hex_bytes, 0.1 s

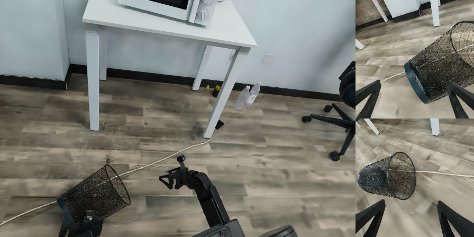R 160 988 615, -76 53 38, 60 36 71, 76. L -169 1006 397, -42 38 83, 89 33 31, 99. Camera 1293, 15 70 70, 98 -21 0

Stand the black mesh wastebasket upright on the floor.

80C7B28AB8A07C68764C280080080080080080001C
